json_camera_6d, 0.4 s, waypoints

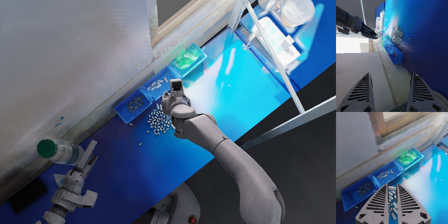R 14 -70 1281, -11 -29 95, 99 -10 8, 24. L -282 148 1241, 35 -76 54, -16 52 84, 119. Camera 1393, 0 -22 -98
{"right": {"position": [0.014, -0.070, 1.281], "rotation": [-0.072, -0.950, -0.303, 0.992, -0.100, 0.079], "gripper": 0.024}, "left": {"position": [-0.282, 0.148, 1.241], "rotation": [0.922, 0.381, -0.065, -0.158, 0.525, 0.837], "gripper": 0.119}}

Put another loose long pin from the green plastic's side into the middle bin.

{"right": {"position": [-0.023, -0.111, 1.343], "rotation": [-0.425, -0.844, -0.327, 0.867, -0.483, 0.120], "gripper": 0.018}, "left": {"position": [-0.282, 0.148, 1.241], "rotation": [0.922, 0.381, -0.065, -0.158, 0.525, 0.837], "gripper": 0.119}}
